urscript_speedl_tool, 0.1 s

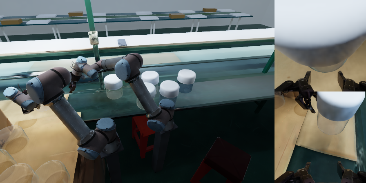R -576 801 1061, -48 87 -12, -36 -7 93, 60. L -846 883 929, -8 88 47, 97 17 -14, 60. Camera 969, 0 61 79, 100 0 0

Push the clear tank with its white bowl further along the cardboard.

speedl(in_tool([-0.034, -0.021, -0.030, 0.00, 0.00, 0.00]), a=5) # right
rq_move(82) # right
speedl(in_tool([0.000, 0.032, 0.004, 0.16, 0.00, -0.22]), a=5) # left
rq_move(79) # left
